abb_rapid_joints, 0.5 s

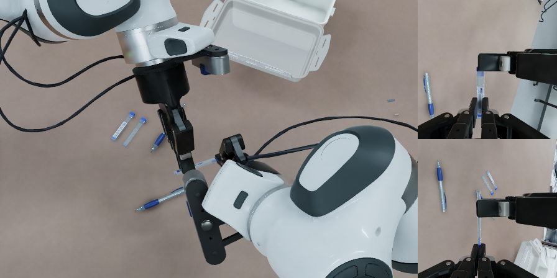R joints 53 1 14 -141 -86 152 33, 264 -35 170, 65 29 -71, 67 24 71, 3. L joints 3 37 -57 -111 -13 116 22, 254 27 173, -66 -24 -71, -65 -29 70, 10. Camera 0 -3 799, 43 -1 -90, 0 -100 1
T_ROB_R: MoveAbsJ [53.5,1.3,14.4,-140.8,-86.4,151.5,33.0], vmax, fine, tool0;
T_ROB_R: g_MoveTo 3.5;
T_ROB_L: MoveAbsJ [3.2,37.3,-57.1,-110.8,-13.0,116.4,22.0], vmax, fine, tool0;
T_ROB_L: g_MoveTo 10.0;

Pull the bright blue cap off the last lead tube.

T_ROB_R: MoveAbsJ [52.2,-0.8,13.2,-143.4,-89.2,153.7,34.0], vmax, fine, tool0;
T_ROB_R: g_MoveTo 2.5;
T_ROB_L: MoveAbsJ [3.1,37.3,-57.0,-110.8,-13.1,116.5,22.1], vmax, fine, tool0;
T_ROB_L: g_MoveTo 8.9;
